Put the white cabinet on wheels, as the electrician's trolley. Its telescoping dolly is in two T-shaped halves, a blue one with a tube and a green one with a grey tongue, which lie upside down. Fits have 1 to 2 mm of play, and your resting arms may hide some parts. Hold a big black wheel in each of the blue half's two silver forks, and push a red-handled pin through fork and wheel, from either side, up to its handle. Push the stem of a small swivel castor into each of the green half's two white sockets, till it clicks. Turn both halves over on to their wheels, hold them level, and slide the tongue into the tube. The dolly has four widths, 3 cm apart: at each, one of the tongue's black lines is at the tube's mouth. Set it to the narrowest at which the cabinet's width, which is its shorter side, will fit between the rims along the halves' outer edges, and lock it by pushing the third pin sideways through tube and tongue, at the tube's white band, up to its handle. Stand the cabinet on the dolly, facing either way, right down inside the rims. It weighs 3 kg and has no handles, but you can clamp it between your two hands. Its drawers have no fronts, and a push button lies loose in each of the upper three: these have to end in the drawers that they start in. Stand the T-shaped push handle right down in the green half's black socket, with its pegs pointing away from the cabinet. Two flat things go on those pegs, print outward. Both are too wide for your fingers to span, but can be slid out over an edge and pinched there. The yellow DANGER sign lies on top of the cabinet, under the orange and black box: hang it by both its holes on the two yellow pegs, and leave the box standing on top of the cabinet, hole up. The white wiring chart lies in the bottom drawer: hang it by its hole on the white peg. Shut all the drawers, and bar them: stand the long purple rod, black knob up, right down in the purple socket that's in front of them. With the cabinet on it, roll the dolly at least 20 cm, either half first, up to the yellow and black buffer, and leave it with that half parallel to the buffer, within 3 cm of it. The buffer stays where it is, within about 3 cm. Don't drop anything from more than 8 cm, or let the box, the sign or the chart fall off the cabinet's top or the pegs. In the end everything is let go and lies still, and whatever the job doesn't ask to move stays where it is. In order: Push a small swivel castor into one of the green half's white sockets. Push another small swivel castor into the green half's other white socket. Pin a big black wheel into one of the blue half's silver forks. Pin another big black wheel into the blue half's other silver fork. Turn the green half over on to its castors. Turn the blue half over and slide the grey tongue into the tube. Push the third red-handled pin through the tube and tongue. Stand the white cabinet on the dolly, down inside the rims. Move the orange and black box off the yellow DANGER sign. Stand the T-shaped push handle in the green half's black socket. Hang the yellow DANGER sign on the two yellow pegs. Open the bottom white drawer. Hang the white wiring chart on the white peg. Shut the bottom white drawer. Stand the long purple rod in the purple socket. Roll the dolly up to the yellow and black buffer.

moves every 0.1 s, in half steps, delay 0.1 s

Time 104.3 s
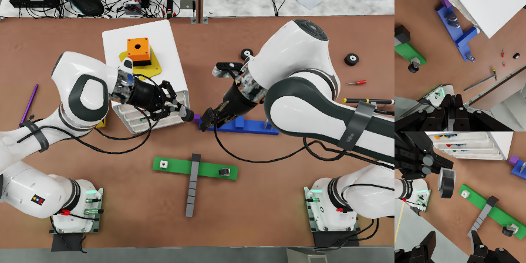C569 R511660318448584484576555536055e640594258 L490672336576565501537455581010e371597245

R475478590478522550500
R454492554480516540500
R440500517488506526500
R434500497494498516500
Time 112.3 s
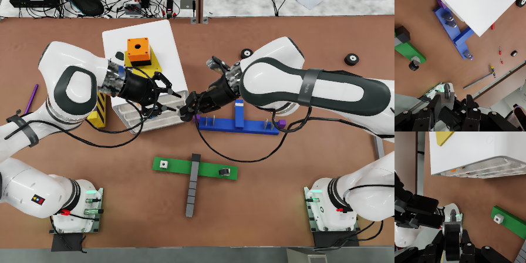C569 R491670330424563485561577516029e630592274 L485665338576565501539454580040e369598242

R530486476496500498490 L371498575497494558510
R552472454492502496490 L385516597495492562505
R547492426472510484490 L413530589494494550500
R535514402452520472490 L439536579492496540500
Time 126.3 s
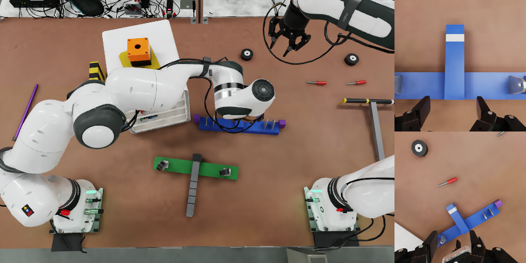C569 R573670392491599493581503441049e633593290 L550738353502599517600500492069e437639317

R510504526498500492500 L500490522506500502500
R510506524498500492500 L502486520
R508506524498500494500 L502482518
R508506524498500494500 L502480518
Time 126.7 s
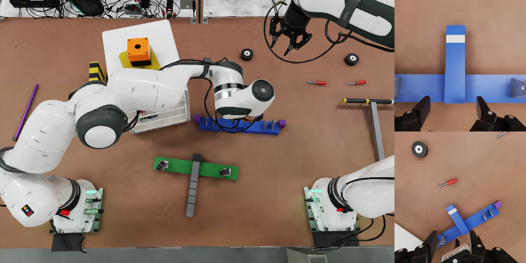C569 R573670392491599493581503441049e633593291 L550739354501599517600500492069e437640317

R508506522 L500480518
R506504516 L500480518
R502502510 L498484514
L498488508
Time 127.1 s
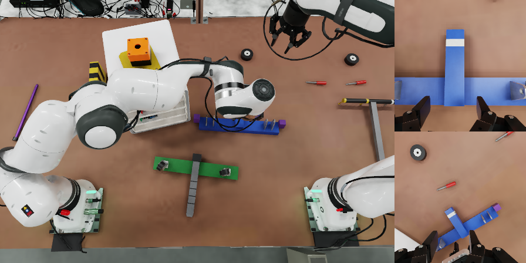C569 R574671395493599492581501441049e631594293 L551738356501598519600500492069e437640317

R500496496 L498494500
R502496494 L500496496
R502496494 L500500496
R502498494
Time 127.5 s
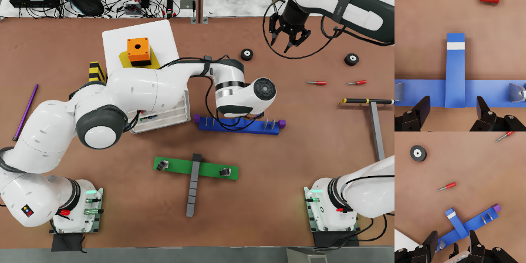C569 R574671396494599492581500441049e631594294 L551737356501598520600501492069e437640317

R502498494
R502498494
R502498494
R502498494
R502498494
R502498494
R502500494
R502502494
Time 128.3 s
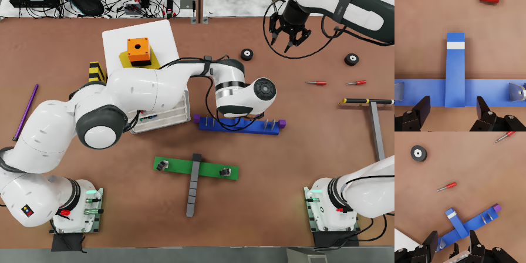C569 R574670396494599492581500441049e631594294 L551737356500598520600501492069e437640317

R502502494
R500504496
hold
hold
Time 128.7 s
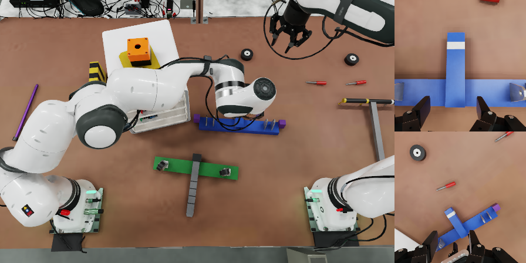C569 R574671395494599492581500441049e631594294 L550737356501598519600501492069e437640317

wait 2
R498500504
R498500504 L498526504
R498500504 L498546508
R498500504 L500560508
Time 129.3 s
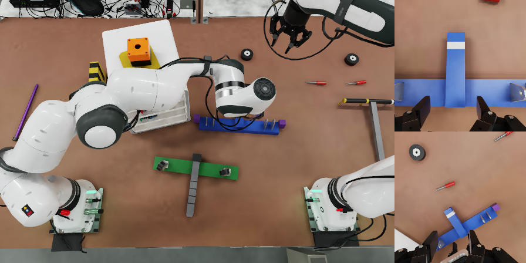C569 R575671395494599491581500441049e631594294 L550738356500598519600501492069e437641317

L504562510
L506554512
L508540514
L510528514504498494500
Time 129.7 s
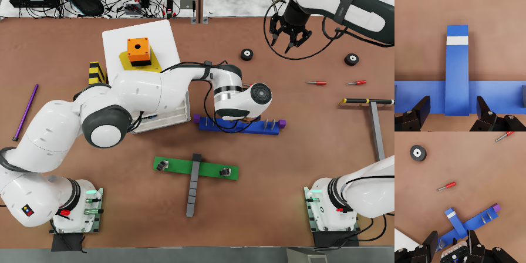C569 R574671395493599492581501441049e631594294 L549747357499598518600502492069e438644319

L510520512504498494500
L510516510
L508516510
L506518510
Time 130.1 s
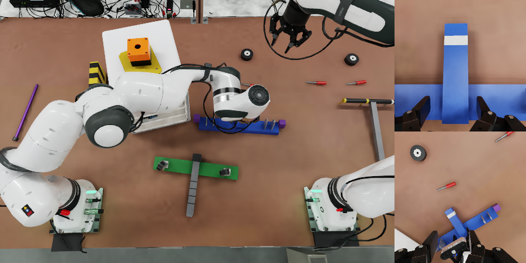C569 R574671395493599492581501441049e631594294 L549751357500598518600501492069e439646319

L508518510
L508514510
L508508508
L510504508
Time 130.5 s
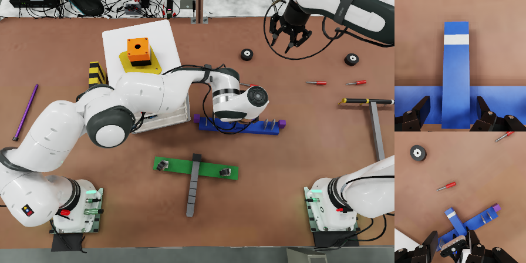C569 R574671395493599492581501441049e631594294 L549753358500598518600501492069e439647319

L510500508
L510500508504498498460
L510500508504498498460
L508500506504500498460
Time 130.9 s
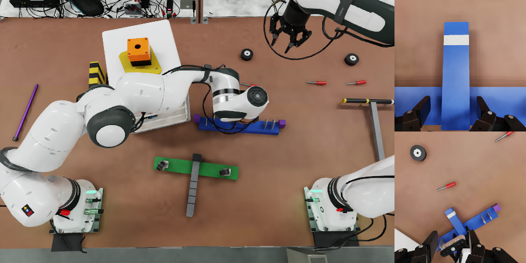C569 R574671395493599492581501441049e631594294 L549753358501598518600501492060e439648319

L508502502502500498460
L502502500502500500461
L502502500500500500461
L502502500500500500461
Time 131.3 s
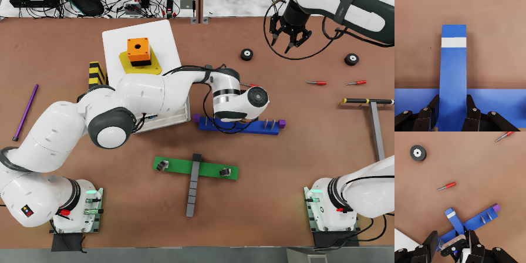C569 R574671395493599492581501441049e631594294 L550753359501598520600500492039e439648319

L500502498
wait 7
L500472498
L500444498
L502388482498516502490
L502336466496534504490
L501300434492552506490
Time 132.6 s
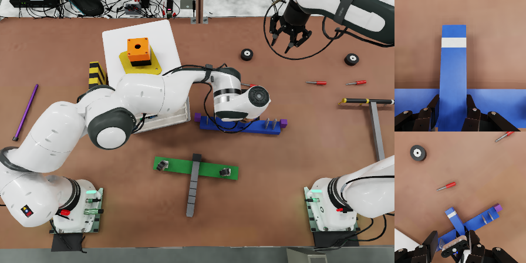C569 R574671395493599492581501441049e631594294 L552749359503598520599499489039e439646318

L493286410490562508490
L487300384490570510490
L481324366492576510490
L479362346492582510490
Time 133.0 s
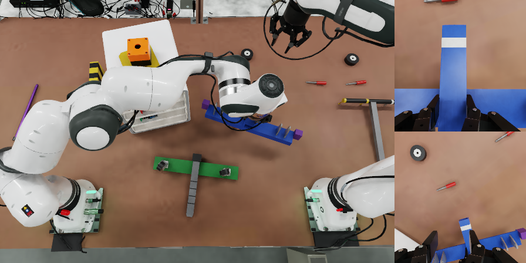C569 R574671395493599492581501441049e631594294 L557722347508598516592499460039e436635314

L479390336494588508490
L478432330494592508490
L478460328496592506490
L480502332496592504490
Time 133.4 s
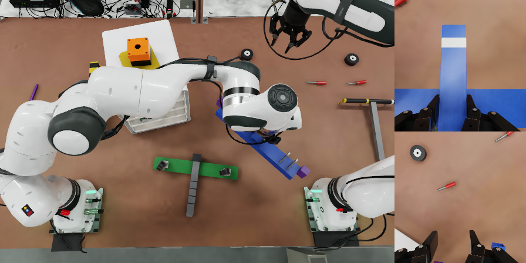C569 R574671395493599492581501441049e631594294 L560708322512599510566500425039e434627309

L486530334498592500490
L487564346500590498490
L491588356502586496490
L497612376504580494490
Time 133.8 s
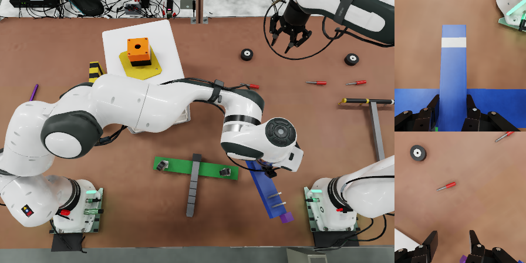C569 R574671395493599492581501441049e631594294 L561716297514599502527498404039e434627307

L501628388502576492490
L503626416502566492490
L503618440502556492490
L502590468502542494490
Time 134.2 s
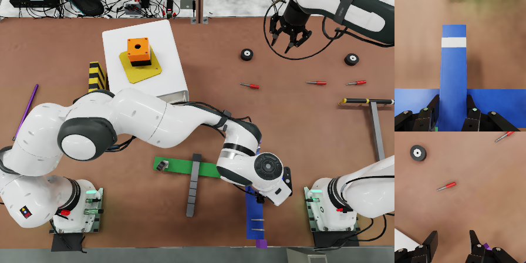C569 R574671395493599492581501441049e631594294 L561738279517599497491498400039e439634307

L502564486502530494490
L504530498504520496490
L506508504504512496490
L508494504504508496490
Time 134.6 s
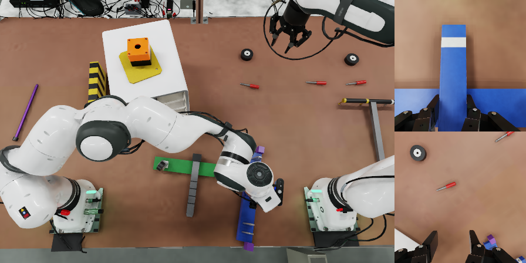C569 R574671395493599492581501441049e631594294 L560753276518598494479498402039e443641308

L506498504504508496490
L506498504504508496490
L504498504504508496490
L504498504504506498490
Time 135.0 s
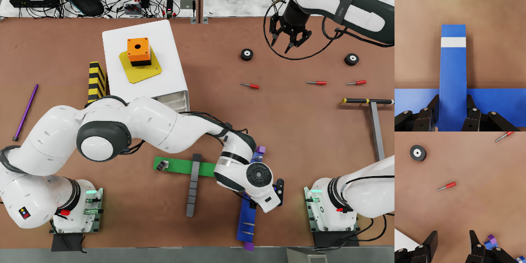C569 R574671395493599492581501441049e631594294 L561753276518598494478498402039e443641308

L502498504504506498490
L502498504504506498490
L502498504504506498490
L500498504504506498490
L500498506
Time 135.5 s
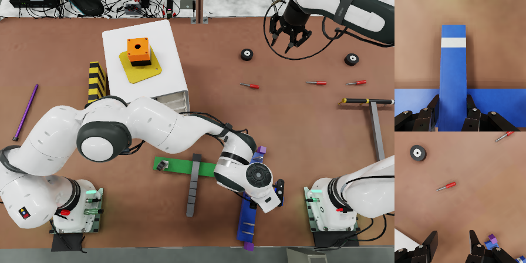C569 R574671395493599492581501441049e631594294 L561753276519598494477499403039e443641308

L498498506
L496498506
L496498506
L496498504
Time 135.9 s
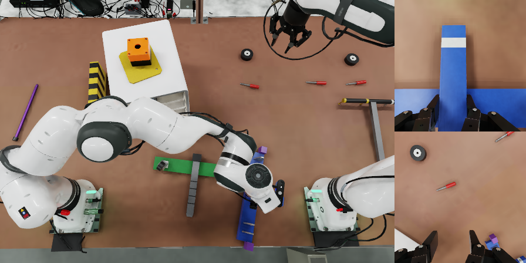C569 R574671395493599492581501441049e631594294 L561753276520598495476500403039e443642308

L496498504
L496498504
L494498504500500502531
L494498504500500502531
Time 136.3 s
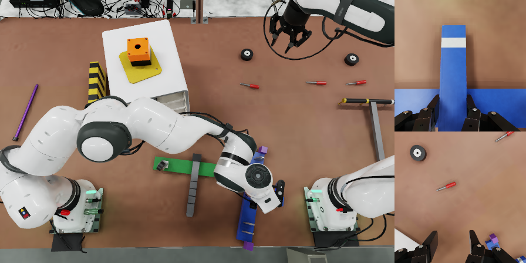C569 R574671395493599492581501441049e631594294 L562753276520598495475500403039e443642308

L494498504500500502531
L496498502500498502524
L496494494498498502511
L498492492
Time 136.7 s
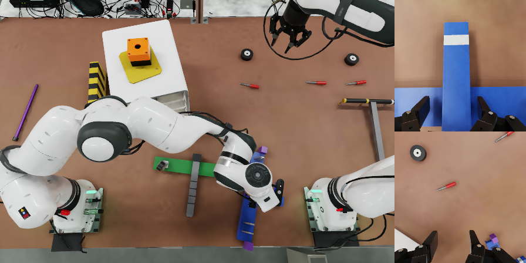C569 R574671395493599492581501441049e631594294 L561754278519598496474501403070e443642308

L498492492
L500492492
L500494494
L500496498
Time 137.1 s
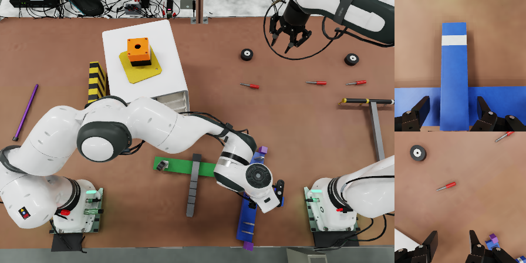C569 R574671395493599492581501441049e631594294 L561754277519598496474501403070e443642308

hold
hold
R494534538502504498500 L494470500
R489570578502510498500 L488442500
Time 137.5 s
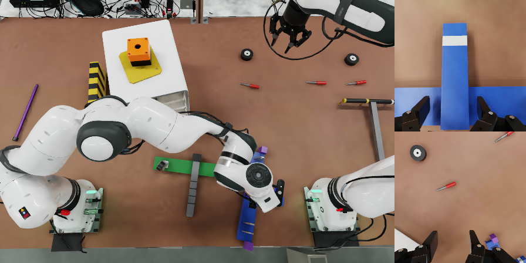C569 R574671396493599492581501441049e631594295 L561753277519598496474501403070e443641308

R487602614502516496513 L476404510
R489620636500520494513 L464376522
R487622646500524492520 L439370559502494504500
R483616650500526492509 L423376595502490506500
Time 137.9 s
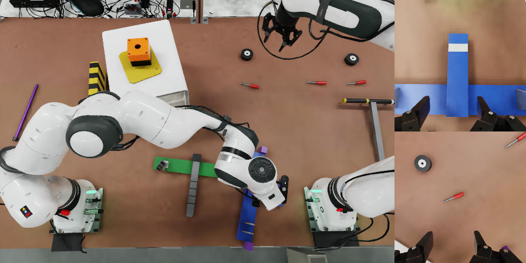C569 R573684409494600495578501437063e625598305 L561740278520598494477499403070e439635310

R481610648502528494516 L411400629500482510500
R481604646502528494509 L407420647500478512500
R483604644502530496517 L409436651498474512500
R481606644504530496509 L413444647498474512500
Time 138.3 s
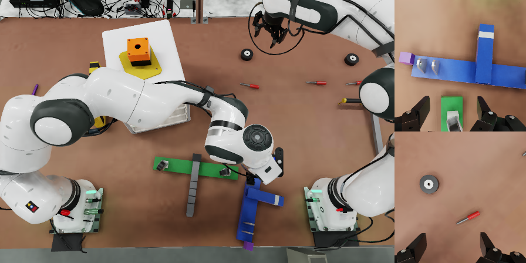C569 R571703430497600496570499428079e617611323 L551723298515599497489498401070e427623314

R481614640504530496510 L419444643498476510500
R479620634504528496500 L423442639500478508500
R483622608504526498500 L435446617500486506500
R487620584504524498500 L445452598500492502500
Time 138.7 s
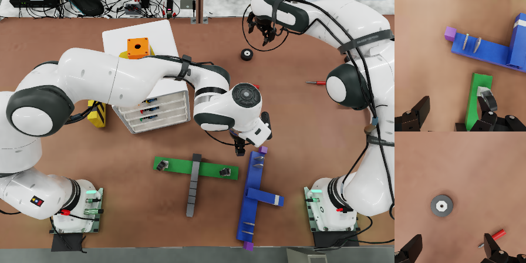C569 R569721448500600499560499420089e611628338 L539714322510599497504497400070e417617317

R489596556504518500500 L461462566
R490572540504514500500 L472472544
R492542526502510502500 L480480524
R494524520502508502500 L486484516
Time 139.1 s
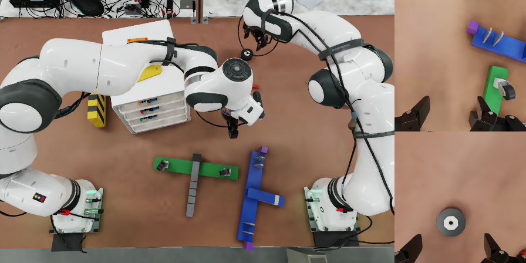C569 R568738456501600500555499417089e608643346 L533709334509600498507497400070e412614318

R496514516502508502500 L488486514
R498512514502508502500 L488486514
R498508512500508502500 L490488512
R500504510500506502500 L492490508
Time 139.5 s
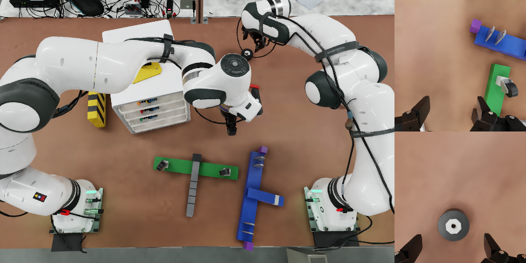C569 R567742457501600500555499416089e608647347 L532707336509600498507497400070e411613318

R500500510500506502500 L494492504
R500496508500506502500 L496492502
R500496506500506502500 L496494502
R500496504500506502500 L496496502
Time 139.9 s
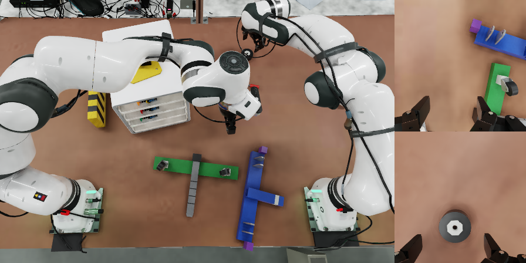C569 R567742458501600500554500416089e608648348 L531706336509600497506497400070e410613318

R502498502 L496500502
R502498502
hold
hold
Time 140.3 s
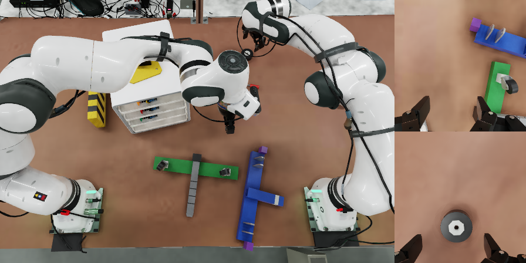C569 R567742458500600501553501415089e608648348 L531706336509600497506497400070e409612317

L504502502
L506500502
L504500502
hold
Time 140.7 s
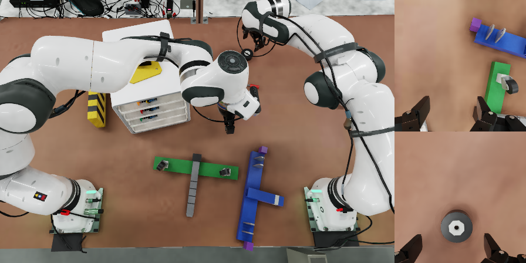C569 R567742458500600500552500415089e608649348 L531706337509600498506497400070e409612317

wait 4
R498526496
R494548494
R494562494
R492564498
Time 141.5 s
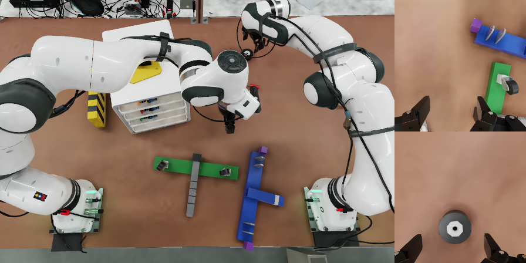C569 R567745458500600499552499415089e608650348 L531706337510599498506497400070e409612317

R492556500
R492544502
R492532502
R492522504
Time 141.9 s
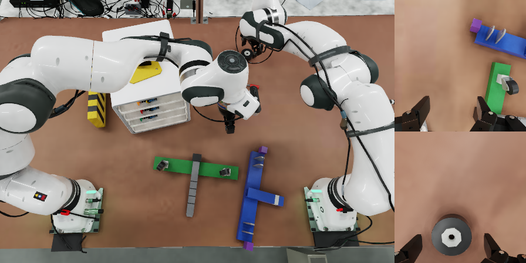C569 R567753457501600499552498415089e607653349 L531706337510599498506497400070e409612317

R492518504
R492518504
R490520504
R490522504
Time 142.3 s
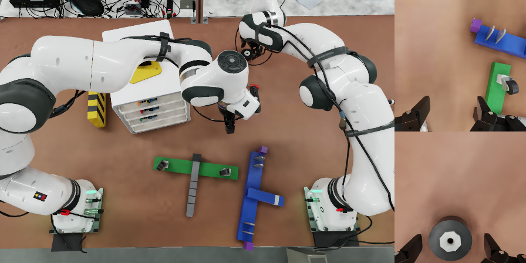C569 R567756457501600499552498415089e607655349 L531706337510599498506497400070e409612317

R490516504
R492510506
R492506506
R492502506
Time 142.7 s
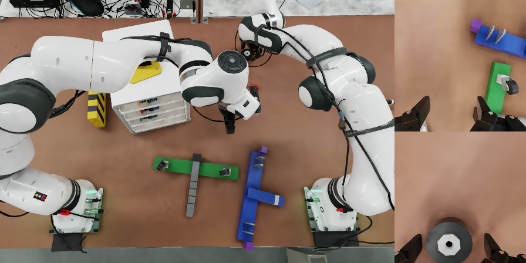C569 R567758456501600499552498415089e607656349 L531706337510599498506497400070e409612317

R492502506504500502460
R492502506504500502460
R492502504502500502460
R494504500500500502460
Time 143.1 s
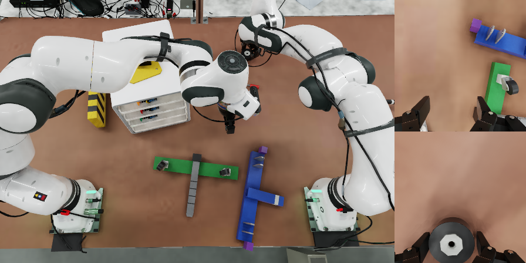C569 R567758457501600500552500415067e607656349 L531706337510600498506497400070e409612317

R496504498500500500460
R496504498500500500460
R496504498500500500460
R498504498
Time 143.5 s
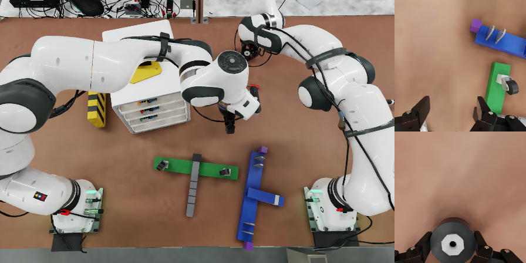C569 R566758457501600500552500415064e607656349 L531706337510600498506497400070e409612317

hold
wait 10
R502474496 L478454522
R502446494 L456408546500500502500
R486404470 L431364567
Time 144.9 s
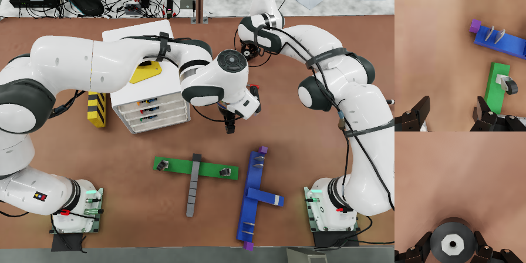C569 R566758457500600500552500415064e606655349 L531704337510599497506496400070e408611316

R472364448 L413340579504500506500
R455362400 L407334577504500508500
R443378353 L409340571502502508500
R442412321496500496490 L413346567500502506500
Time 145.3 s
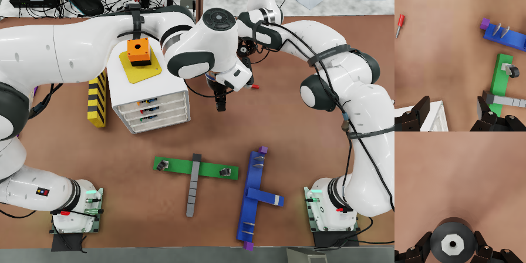C569 R558747453499600502552502415064e604647345 L520682349509600498506498400070e401604311

R444440307 L417350569
R452462306 L417352571498500504500
R458470310 L419354571
R460476316 L429374563496500504500
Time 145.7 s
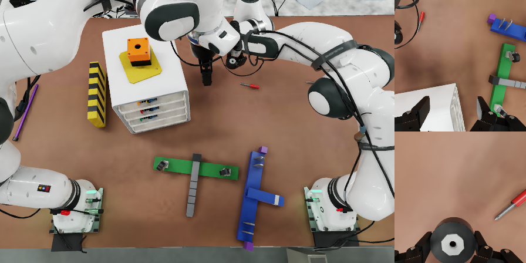C569 R542741429499600500552501415064e599629332 L508658360507600500506500400070e397601306

R460478322 L439394555
R458490328 L456428544
R458500334 L468452536
R473524364 L480476530496500504500
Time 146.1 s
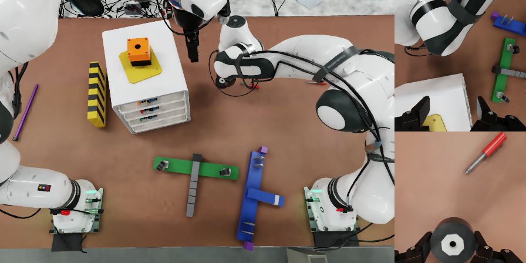C569 R529743403499600499552500414064e596620321 L499640366507600501505501400070e397601306

R487544394 L488488526494500504500
R509548440 L490496528496500504500
R522546474 L490498532
R526534500 L490502532
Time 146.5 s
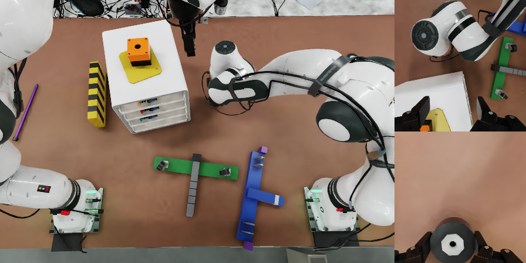C569 R522752385499600499552500415064e593619316 L498636367507600500505500400070e397601307

R522524510 L490506532
R518514510 L492510530
R516508510 L492514530
R516502510 L492514530
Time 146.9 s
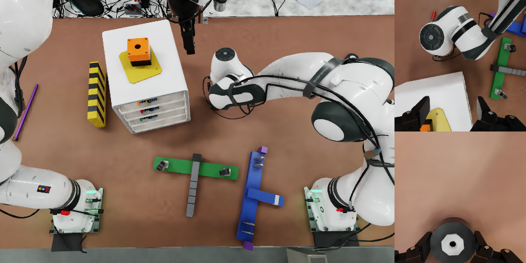C569 R523758385500600500552500415064e592621317 L498634367507600499505499400070e398602308

R516502510 L490514530
R516502510 L494514526
R516502510 L498510518
R518502510 L502506508
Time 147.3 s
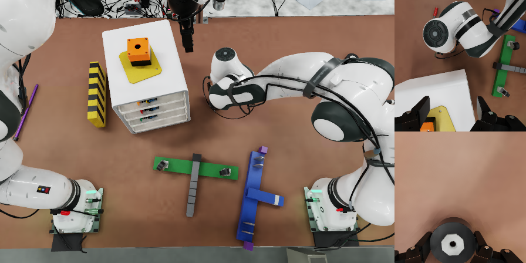C569 R523758385500600500552500415064e592621317 L496636370505600500505500400070e399603309

R516502508
R514502504 L500496494
R512502500 L498494494
R510502498 L496496496
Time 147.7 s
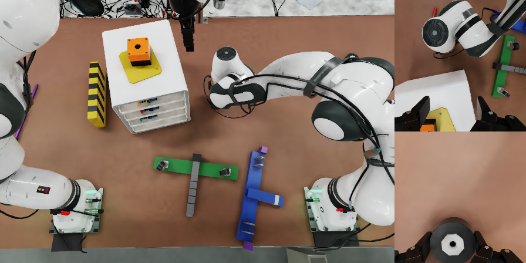C569 R524758386500600501552501414064e592621317 L497637371505600498505498400070e399604312

R510502498 L494498498
R510502498 L494500500
R510502498 L494500500
R510502498 L494500500
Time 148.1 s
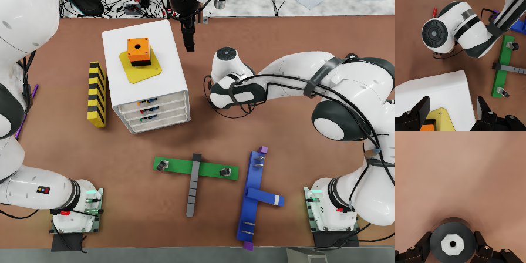C569 R524758386500600501552501414064e592621317 L497636371505600499505498400070e399604311

R510502498 L494500500
R510502498 L494500500
R510502498 L494500500
R510502498 L494502500
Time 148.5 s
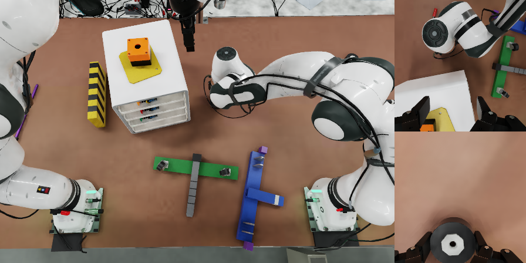C569 R524758386500600501552501414064e592621317 L497636371505600499505498400070e399604311

R510502498 L494502500
R510502498 L496504500
R510502498 L498504500
R510502498
